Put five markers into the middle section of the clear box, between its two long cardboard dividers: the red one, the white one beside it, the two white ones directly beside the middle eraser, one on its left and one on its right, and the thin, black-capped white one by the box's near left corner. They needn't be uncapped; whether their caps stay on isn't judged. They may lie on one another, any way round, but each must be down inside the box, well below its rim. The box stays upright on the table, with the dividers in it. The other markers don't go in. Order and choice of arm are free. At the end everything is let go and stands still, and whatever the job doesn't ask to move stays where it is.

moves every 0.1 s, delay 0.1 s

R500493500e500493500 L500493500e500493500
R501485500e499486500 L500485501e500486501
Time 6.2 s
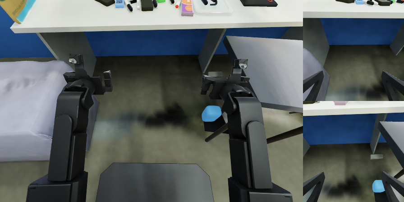C561 R561597333499538593600502501100e571607216 L448596337502536593600499498099e435607221

R501478500e499480500 L500479501e500479501
R500472500e499474500 L500472501e500474501
R500468500e499469500 L500468501e500469501
R500464500e499465500 L500464501e500465501
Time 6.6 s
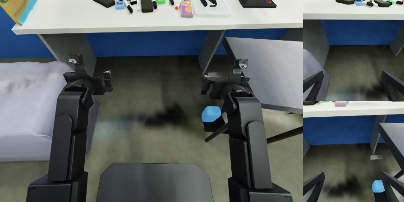C561 R561597333499538592600502501100e571607216 L448596337502537593600499498099e435607221

R500460500e499461500 L500461501e500461500
R500455501e499457500 L499457501e501457499
R500453502e499453499 L499454503e500453499
R500453502e499449497 L499453504e501449499
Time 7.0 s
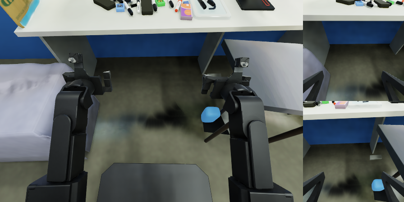C561 R561595332499539592600503500100e571607217 L448595336502539592600499499099e435607221

R500454502e499445495 L499453503e501445497
R500454502e499441494 L499454503e502442494
R500454502e499437492 L500454503e503438493
R499454501e498433489 L501453503e504434491
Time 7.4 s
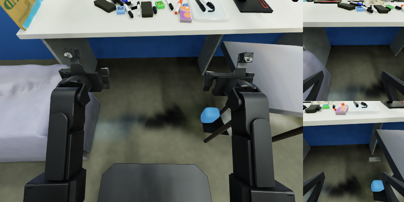C561 R561591333499539592600502500100e572607219 L447590337501539592600499499099e434607223

R499460501e497436487 L501460503e504437489
R499468501e497439485 L501468503e505440487
R499467501e497435484 L501468502e505436486
R500472500e497439484 L501471501e505439486
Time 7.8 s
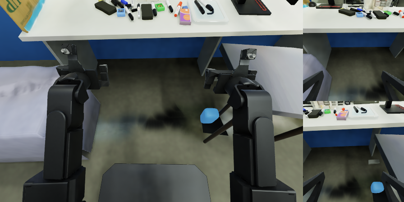C561 R561589333499538593600502500100e572607220 L447588337501537593600499499099e434607224

R499467500e496434484 L501466502e505435486
R500471500e497437484 L501470502e505438486
R500465501e497433484 L501466502e505434486
R500469500e497436484 L501469502e505437486
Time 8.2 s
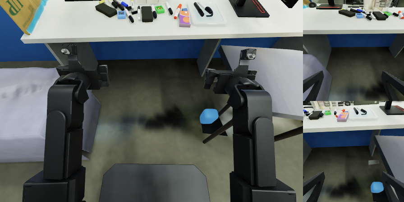C561 R561589333499539592600502500100e572607220 L447588337501538593600499499099e434607224

R500471501e496439484 L501471502e505440486
R499467501e496436484 L501468502e506436486
R500472500e496439484 L501472501e506439486
R500467500e496435484 L501467502e506435486
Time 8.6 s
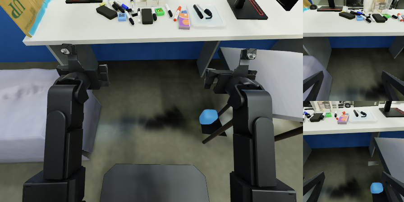C561 R561589333499538592600502500100e572607220 L447588337501537593600499499099e434607224

R500471500e496438484 L501471502e506438486
R500466501e496433484 L501466502e506434486
R500469500e496436484 L501469502e506437486
R500471501e496439484 L501471502e506440486
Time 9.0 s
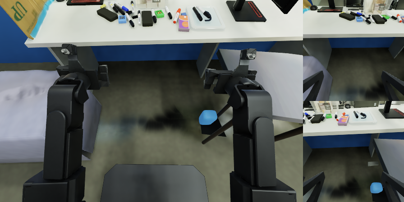C561 R561589333499539592600502500100e572607220 L447588337501538593600499499099e434607224

R500468501e496436484 L501467502e506436486
R500472500e496438484 L501471501e506439486
R500467500e496435484 L501467502e506435486
R500471500e496438484 L501470502e506438486
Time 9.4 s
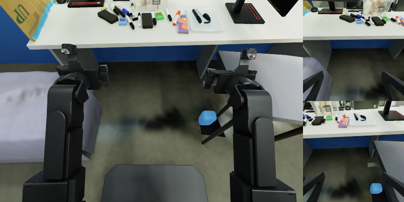C561 R561589333499538592600502500100e572607220 L447588337501537593600499499099e434607224

R500466501e496434484 L501466502e506434486
R500469500e496437484 L501469502e506437486
R500471501e496440484 L501471502e506440486
R500468501e496436484 L501468502e506436486
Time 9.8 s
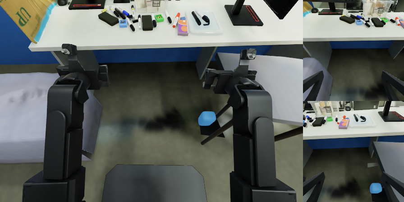C561 R561589333499538592600502500100e572607220 L447588337501537593600499499099e434607224

R500472500e496438484 L501471501e506439486
R500467500e496435484 L501467502e506435486
R500471500e496438484 L501471502e506438486
R500466501e496434484 L501466502e506434486
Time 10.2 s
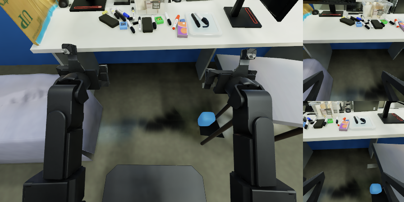C561 R561589333499538592600502500100e572607220 L447588337501537593600499499099e434607224

R500469500e496436484 L501469502e506437486
R500471501e496440484 L501471502e506440486
R500468501e496436484 L501468502e506436486
R500472500e496438484 L501472501e506439486
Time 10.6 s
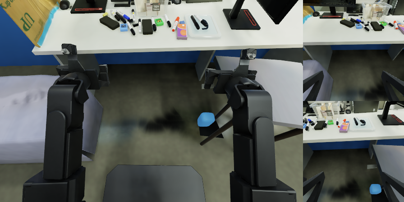C561 R561589333499538593600502500100e572607220 L447588337501537593600499499099e434607224

R500467500e496435484 L501467502e506435486
R500471500e496438484 L501471502e506438486
R500466501e496434484 L501466502e506434486
R500469500e496437484 L501469502e506437486
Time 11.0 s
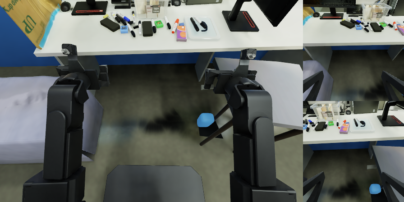C561 R561589333499539592600502500100e572607220 L447588337501538593600499499099e434607224

R500471501e496439484 L501471502e506440486
R500468501e496435484 L501468502e506436486
R500472500e496439484 L501471501e506439486
R500467500e496435484 L501467502e506435486
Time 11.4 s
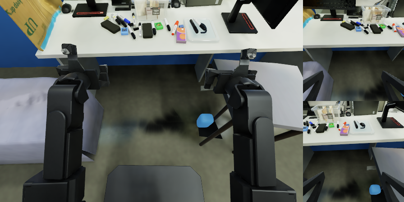C561 R561589333499538593600502500100e572607220 L447588337501537593600499499099e434607224

R500471500e496438484 L501471502e506438486
R500466501e496434484 L501466502e506434486
R500469500e496437484 L501469502e506437486
R500471501e496440484 L501471502e506440486
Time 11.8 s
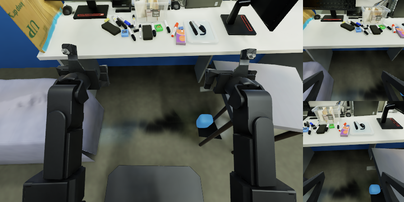C561 R561589333499539592600502500100e572607220 L447588337501538593600499499099e434607224

R500468501e496436484 L501468502e506436486
R500472500e496439484 L501471501e506439486
R500467500e496435484 L501467502e506435486
R500471500e496438484 L501471502e506438486
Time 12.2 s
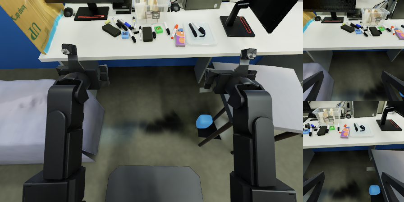C561 R561589333499538592600502500100e572607220 L447588337501537593600499499099e434607224

R500466501e496434484 L501466502e506434486
R500469500e496437484 L501469502e506437486
R500471501e496439484 L501471502e506440486
R500468501e496435484 L501468502e506436486
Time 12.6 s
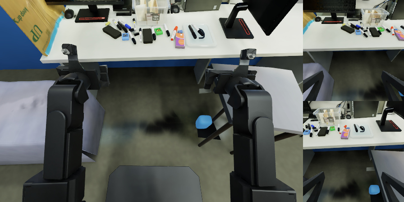C561 R561589333499538592600502500100e572607220 L447588337501537593600499499099e434607224

R500472500e496438484 L501472501e506439486
R500467500e496434484 L501467502e506435486
R500471500e496438484 L501471502e506438486
R500466501e496434484 L501466502e506434486
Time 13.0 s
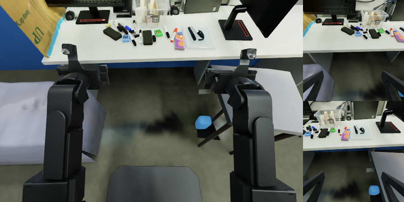C561 R561589333499538592600502500100e572607220 L447588337501537593600499499099e434607224

R500469500e496437484 L501469502e506437486
R500472501e496440484 L501471502e506440486
R500468501e496435484 L501468502e506436486
R500472500e496438484 L501471501e506439486
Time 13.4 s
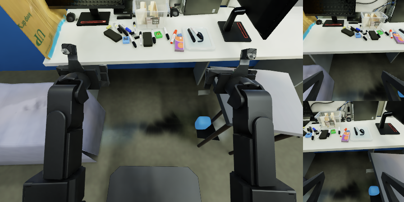C561 R561588333499538593600502500100e572607220 L447588337501537593600499499099e434607224

R500467500e496435484 L501467502e506435486
R500471500e496438484 L501471502e506438486
R500466500e496434484 L501466502e506434486
R500469500e496436484 L501469502e506437486
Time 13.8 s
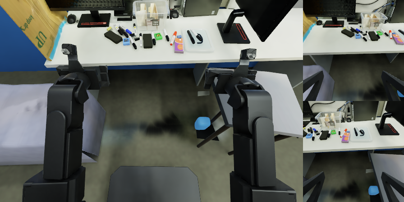C561 R561589333499538592600502500100e572607220 L447588337501538593600499499099e434607224

R500471501e496439484 L501471502e506440486
R500468501e496436484 L501468502e506436486
R500472500e496438484 L501471501e506439486
R500469500e496437484 L501469502e506438486
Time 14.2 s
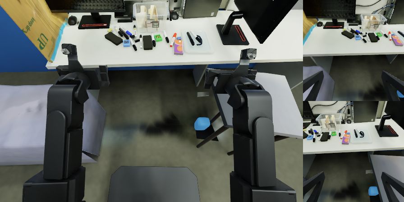C561 R561589333499538593600502500100e572607220 L447588337501537593600499499099e434607224

R500473500e496440484 L501473502e506441486
R500476500e496443484 L501475502e506444486
R500479500e496446484 L501478501e506446486
R500480500e496449485 L501481501e506449487
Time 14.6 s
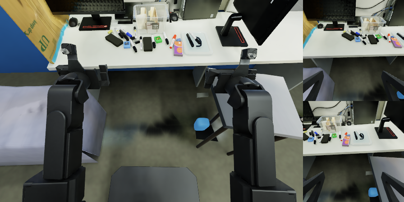C561 R561588333499536593600502500100e572607220 L447587337501535594600499499099e434607224

R500484499e496452486 L500483501e505452487
R500487499e496455486 L500485500e505455487
R500488498e496458486 L500486499e504458488
R500485499e497461489 L501485499e504461489
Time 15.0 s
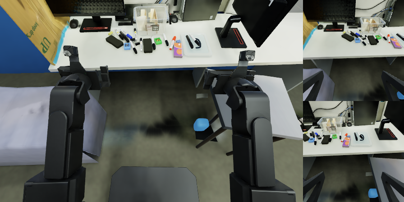C561 R561591333499537593600502500100e572607219 L447590338501536593600500499099e434607223

R500483499e497464491 L501484499e504464491
R500483499e498466492 L501482500e504467493
R500483500e498469494 L501482500e504470495
R500483500e498473496 L500483500e503473496
